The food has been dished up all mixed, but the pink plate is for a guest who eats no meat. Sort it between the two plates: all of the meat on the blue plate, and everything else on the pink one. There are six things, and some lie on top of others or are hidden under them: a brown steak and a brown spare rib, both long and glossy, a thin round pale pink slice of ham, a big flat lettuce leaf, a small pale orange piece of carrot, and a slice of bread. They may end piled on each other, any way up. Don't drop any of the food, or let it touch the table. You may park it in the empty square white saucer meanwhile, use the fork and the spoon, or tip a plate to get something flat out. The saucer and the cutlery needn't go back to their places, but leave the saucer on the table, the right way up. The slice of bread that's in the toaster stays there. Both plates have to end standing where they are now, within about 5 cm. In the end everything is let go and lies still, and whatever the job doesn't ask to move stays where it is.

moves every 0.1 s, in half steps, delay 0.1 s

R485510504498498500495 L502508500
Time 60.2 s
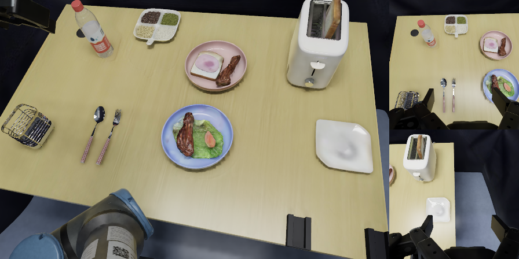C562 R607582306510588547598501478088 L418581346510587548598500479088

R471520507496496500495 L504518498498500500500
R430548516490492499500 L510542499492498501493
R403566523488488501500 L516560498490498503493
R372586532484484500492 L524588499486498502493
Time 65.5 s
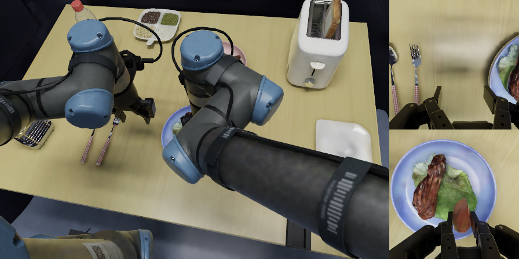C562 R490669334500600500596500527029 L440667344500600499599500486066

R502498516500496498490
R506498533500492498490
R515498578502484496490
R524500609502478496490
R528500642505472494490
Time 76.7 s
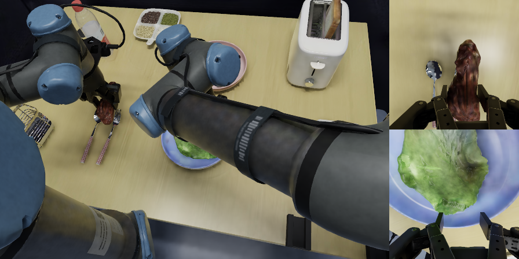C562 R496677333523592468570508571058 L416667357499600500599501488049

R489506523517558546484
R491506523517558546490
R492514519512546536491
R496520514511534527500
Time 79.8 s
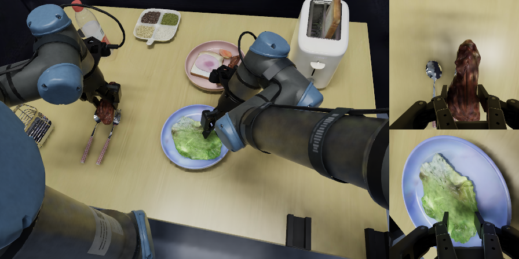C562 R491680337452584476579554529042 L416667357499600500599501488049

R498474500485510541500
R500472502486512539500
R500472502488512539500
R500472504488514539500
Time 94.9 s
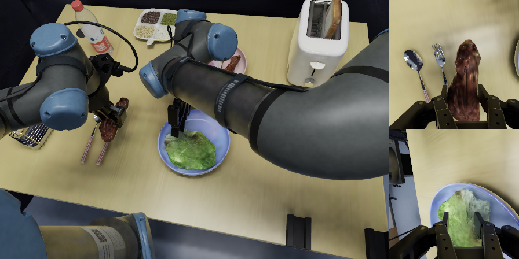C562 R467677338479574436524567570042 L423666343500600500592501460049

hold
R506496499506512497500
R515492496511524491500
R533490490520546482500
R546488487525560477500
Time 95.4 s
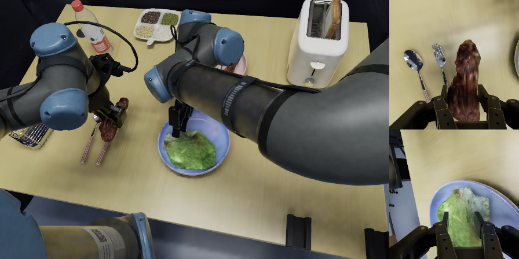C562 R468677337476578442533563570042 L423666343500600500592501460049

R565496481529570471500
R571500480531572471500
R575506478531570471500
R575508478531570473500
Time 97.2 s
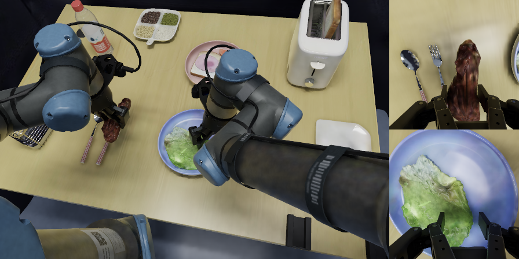C562 R488683330476597491590525534056 L425666343500600500592500462049

R492510497500506498500 L546498485500492500490
R492506499 L540498488500494500490
R490502499 L527500491
R488502497 L517500494500496500490
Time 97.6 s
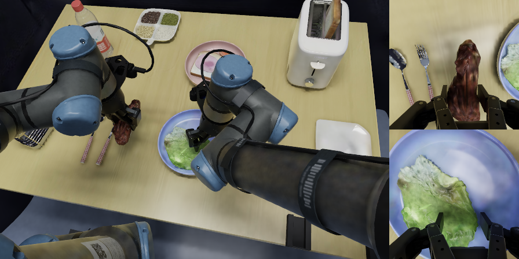C562 R486685330477597492592524531058 L433666340500600500594500466049

R486500496 L506500497
R486498496500502504500
R486494496499502508500
R487492494497500510500
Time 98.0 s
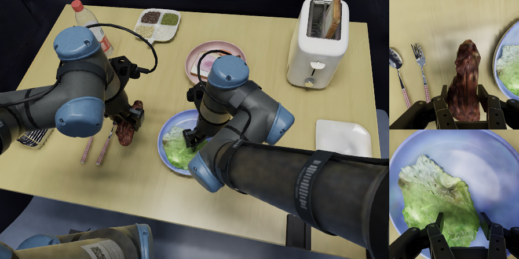C562 R484684329476597492592526531058 L435666340500600500594500467049

R490488497497500512500
R490486499494500513500
R494490499497500512500
R496496500
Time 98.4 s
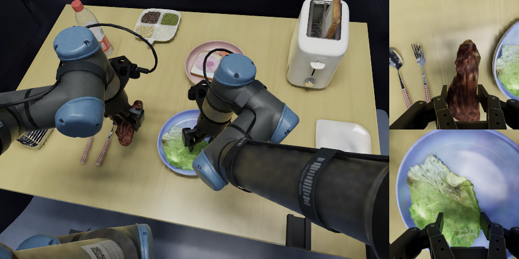C562 R482683328469594489590533530058 L435666340500600500594500467049

R500500500
hold
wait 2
R499488494500484498500
R497478488502468498500
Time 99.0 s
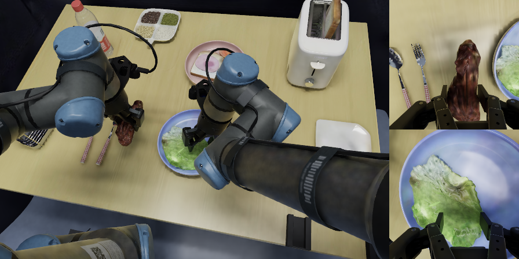C562 R482682328468594488589534531058 L435666340500600500594500467049

R489466469502438498500
R485466452502420500500
R477476433502408500500
R476488425502410500500
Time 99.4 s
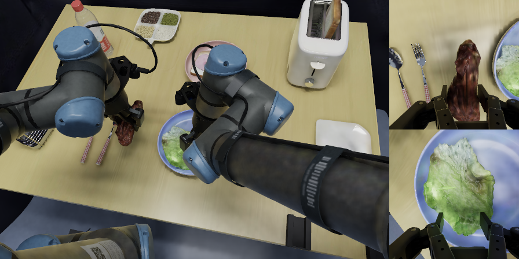C562 R481678322475594478571533562058 L435666340500600500594500467049

R473496418502410498500
R475496419502408498500
R478502431502422498500
R482510446502438500500
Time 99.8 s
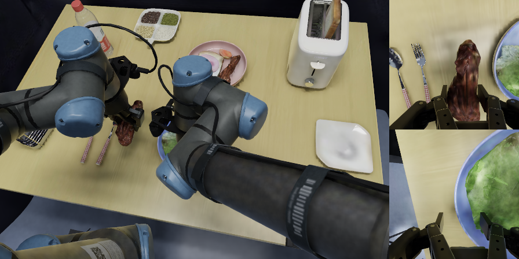C562 R477677308491595469527532591058 L435666340500600500594500467049

R489516473502468500500
R495520487502486500500
R500514500
R500508500
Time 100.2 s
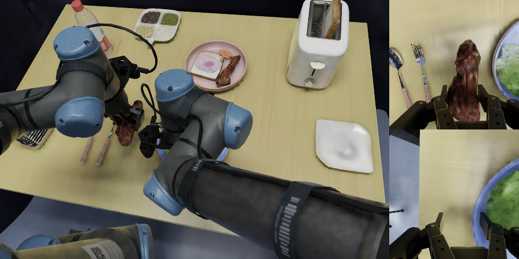C562 R475679303497595469507531595058 L435666340500600500594500467049

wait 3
R500508500
R500514500
R500516500
R500514500
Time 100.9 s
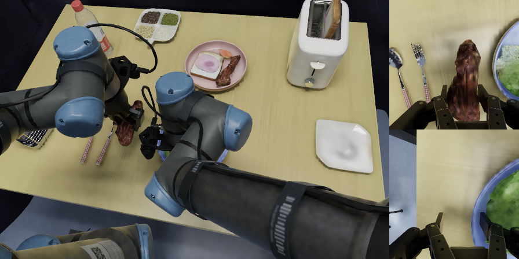C562 R475681303497595469507531595058 L435666340500600500594500467049

R500510502
R502508502
R503504506500498500500
R503504508500496500500
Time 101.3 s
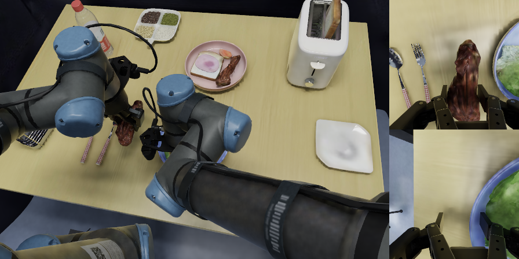C562 R475683303497595469507531595058 L435666340500600500594500467049

R504504515498490500500
R504502517500486500500
R508502519500484500500
R508502517500484500500
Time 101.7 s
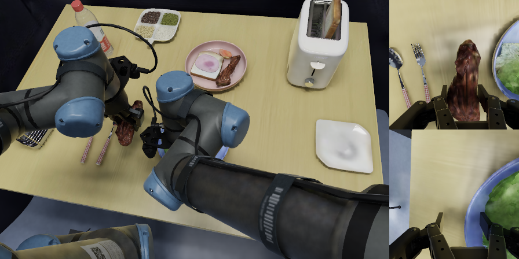C562 R475684305499595469501531595058 L435666340500600500594500467049

R506502515500486500500
R504504515500486498500
R503502508500492498500
R501502506
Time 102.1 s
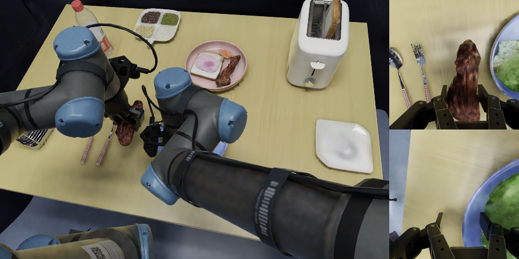C562 R476684308502595469493531595058 L435666340500600500594500467049

R502488500
R502474500
R509462509504502496507
R516460520509504495507
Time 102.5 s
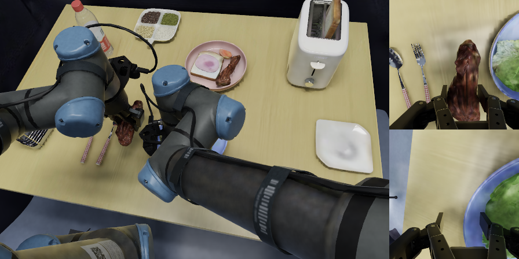C562 R477682308503595469493531595058 L435666340500600500594500467049

R534474540518508486523
R544486553522510480516
R551498562525512477522
R551502562525512479510
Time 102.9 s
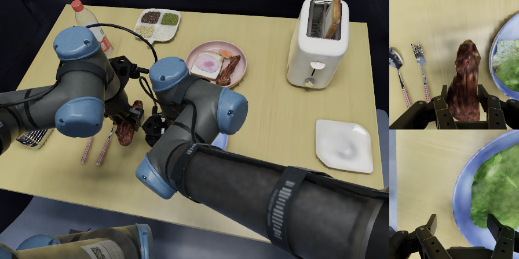C562 R483678315511597479500521598079 L435666340500600500594500467049

R551510562525512479506
R552516560527512477500
R535524542518508484500
R519526524511506491500
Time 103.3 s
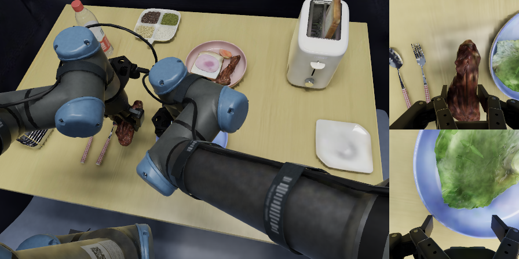C562 R492680326523597493509505599088 L435666340500600500594500467049

R505526507
R504520502
R502510500
R502504500
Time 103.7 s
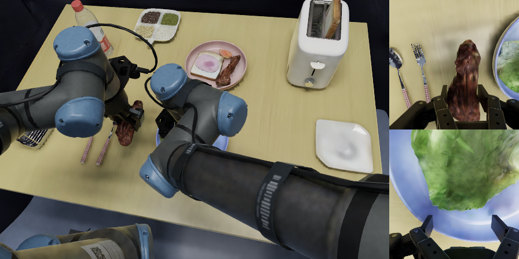C562 R493684328525597495510502599088 L435666340500600500594500467049

hold
hold
hold
R490498497502504502500 L488500503
R478496496505510507500 L473500505
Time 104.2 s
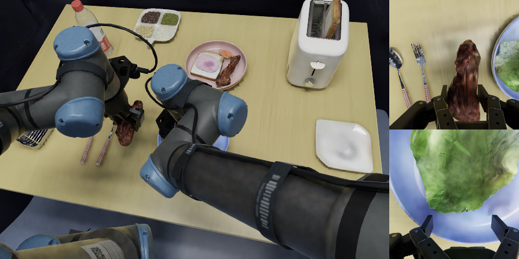C562 R494684328525597495511502599088 L434666340500600500594500467049

R458490493510520515500 L457500509
R449486492512526519500 L451500509
R443488491514526520500 L453500509
R445494492512524517500 L459500507
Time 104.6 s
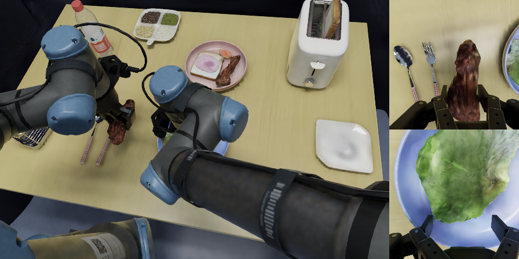C562 R487683327517599498523498597088 L427666341500600500594500467049

R449500492510520515500 L473500505
R453504493508520515500 L481500506
R460506494509516513500 L492500503
R467508492507514511500 L494500503
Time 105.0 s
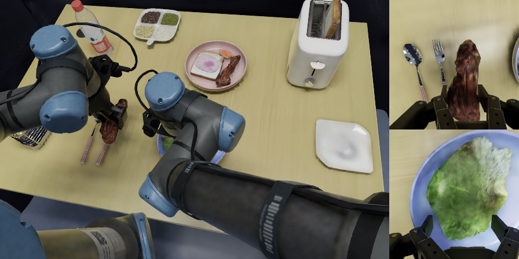C562 R478683326507600503536494593088 L423666342500600500594500467049

R476506495505508507500
R482504496504506504500
R492502497
R496502498
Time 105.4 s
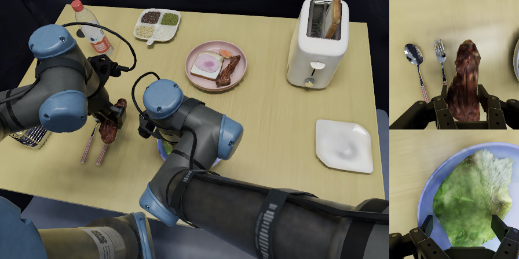C562 R474684325503600506541493591088 L422666342500600500594500467049

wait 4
R498492500
R500484500
R494478499498504502492
R488476497498510502492
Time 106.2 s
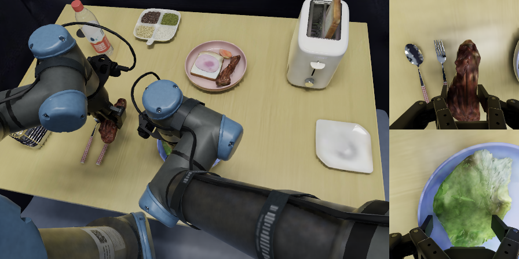C562 R474683325503600506541493591088 L422666342500600500594500467049

R479484492496518504478
R475490487496520504485
R471498487494520503471
R475504487494518501484
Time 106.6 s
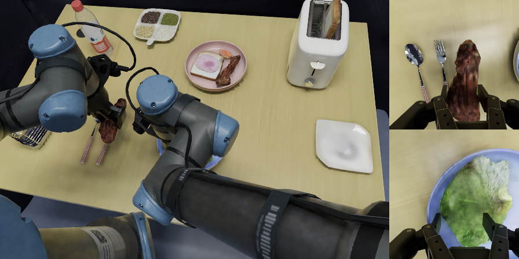C562 R470680323502600504551496586065 L422666342500600500594500467049

R485508492496512502486
R493508495500506502500
R498506500
hold
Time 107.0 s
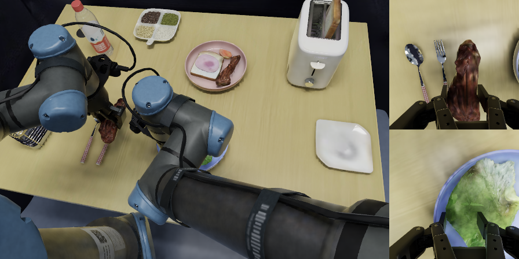C562 R468681322501600502556498583050 L422666342500600500594500467049

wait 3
R500500496
R503502492498496500500
R503504492
R500506496
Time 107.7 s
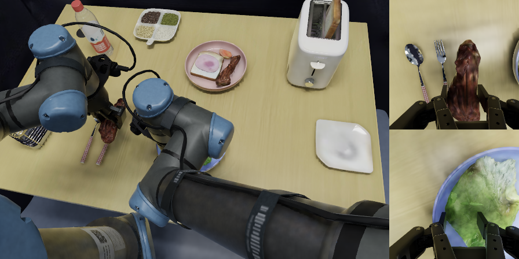C562 R468682321501600501556498583050 L422666342500600500594500467049

R500506502
R502508502
R504506504
R505504507502500498500
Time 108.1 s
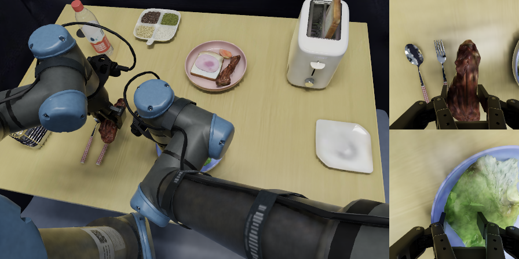C562 R468683321501600501555499583050 L422666342500600500594500467049

R504504504
hold
hold
hold
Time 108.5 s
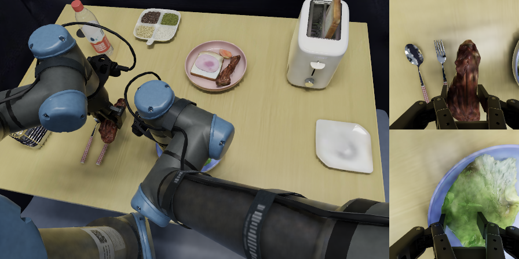C562 R469684322502600502555497583050 L422666342500600500594500467049

hold
R502500498500494500500
R506500499502486500500
R513498495502470500500
R517496496504458500500
R519496494504450500500
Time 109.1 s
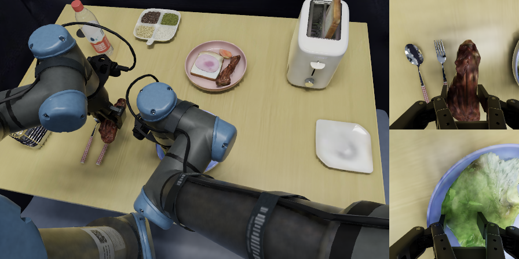C562 R470684321502600503545497589050 L422666342500600500594500467049

R519496494504450500500
R517496494504456500500
R517496494502460498500
R510500497502476500500
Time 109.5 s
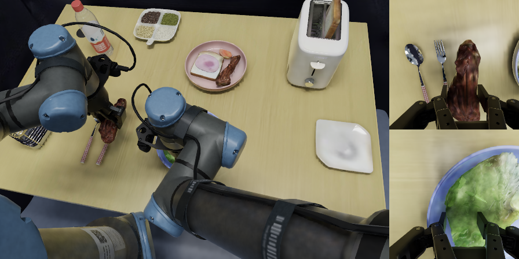C562 R474684320501600505517495598050 L422666342500600500594500467049

R504502500500488500500
R500504504502500500500
R499504506
R501502510504500498500
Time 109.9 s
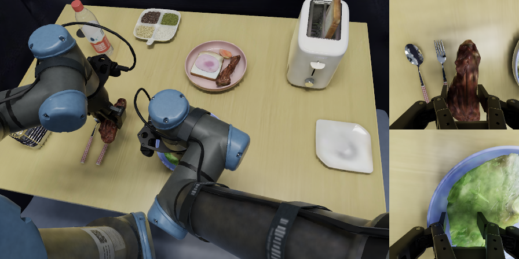C562 R475685320501600506509494599050 L422666342500600500594500467049

R501502510506500501500
R502500514506500501500
R503502512506500501500
R502500514
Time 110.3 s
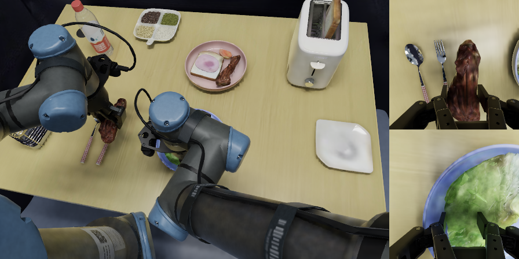C562 R475685322501600509510491599050 L422666342500600500594500467049

R503500512
R501500506
R502498504
hold
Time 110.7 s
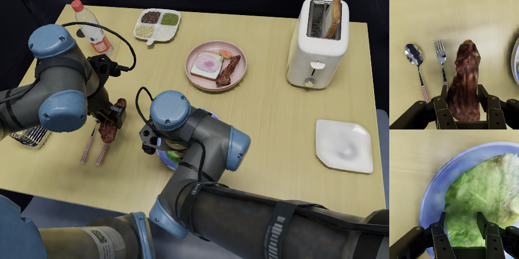C562 R475685323501599510509490599050 L422666342500600500594500467049

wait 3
R498492500
R498488498
R506484501498506496500
R514484504497514492500
R528490505492524485516
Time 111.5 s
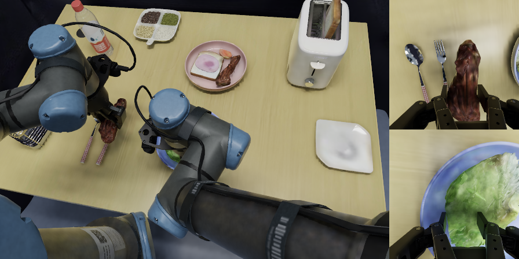C562 R476684324503600510511490599050 L422666342500600500594500467049

R538496504486532482516
R546502505482538480531
R550506504482540478519
R546508503484536478521
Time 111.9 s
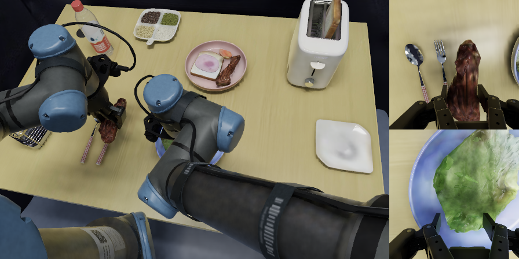C562 R483683324515599499530496595072 L422666342500600500594500467049

R540510503486530480509
R524512503491520489506
R514514502495512493500
R506514501
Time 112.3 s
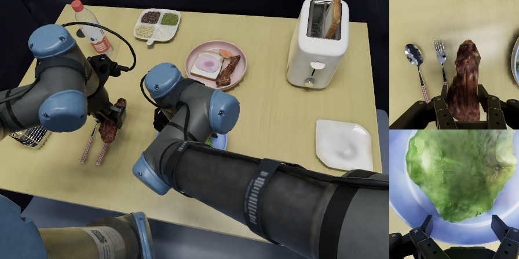C562 R489685325524596489545499589088 L422666342500600500594500467049

R502514500
R500510500
R500508498
R502504498
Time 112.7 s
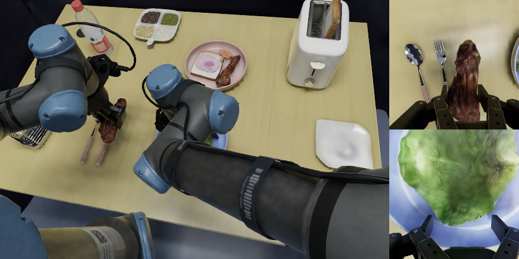C562 R490686325525596488547499589088 L422666342500600500594500467049

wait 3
R498504500
R496504500
R496504502
R496502502
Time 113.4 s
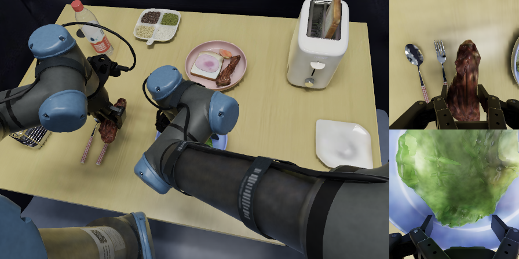C562 R490687325525596488547499588088 L422666342500600500594500467049

R496504502
R496502502
R498502500
R498500500
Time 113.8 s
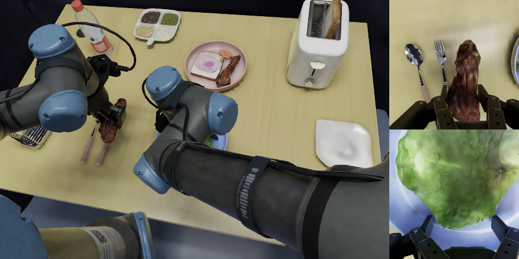C562 R489688325525596488547499588088 L422666342500600500594500467049

hold
R498502500
hold
hold
hold
R500502500
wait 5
R502500502498492498500
R504500504498484496500
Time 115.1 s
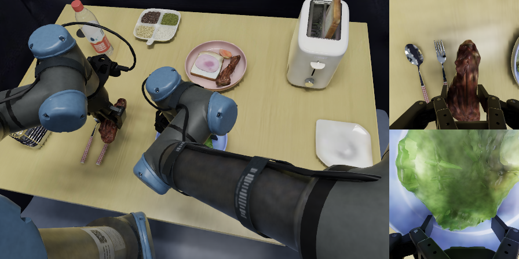C562 R489688325525596488546499589088 L422666342500600500594500467049

R503500506498480496500
R503500506498484498500
R502500504498492498500
hold
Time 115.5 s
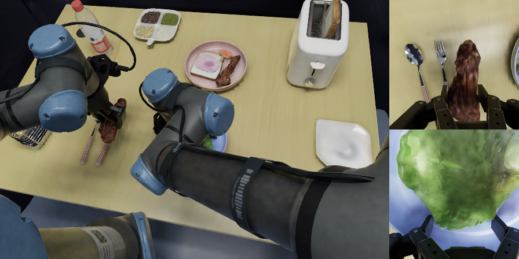C562 R489688326528595489537500593088 L422666342500600500594500467049

R500498502500500500488
R500498502500500500488
R500496502500500500489
R502492500500500500492
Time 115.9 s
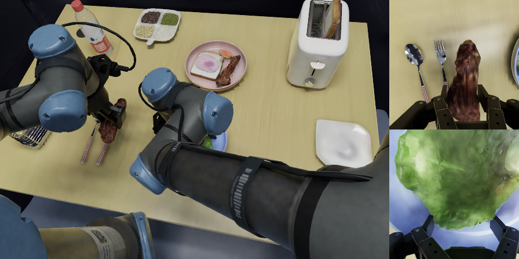C562 R489688326528595489537500593085 L422666342500600500594500467049

R500492502502500500492
R500490500502500500492
R500490500
R500486500
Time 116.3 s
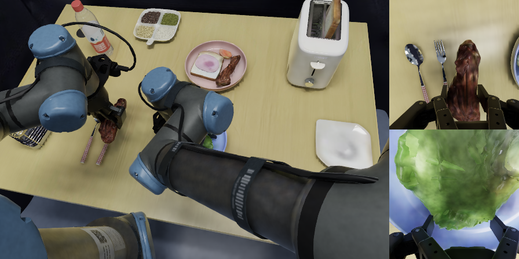C562 R490687326528595489537499593085 L422666342500600500594500467049

R500482500
R500480502
R498482502
R500484502
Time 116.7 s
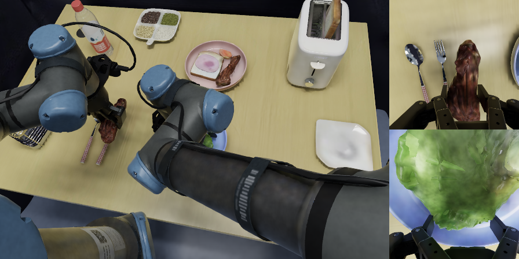C562 R490685326528595489537499593085 L422666342500600500594500467049

R500488502
R498492502
R498496502
R500496502
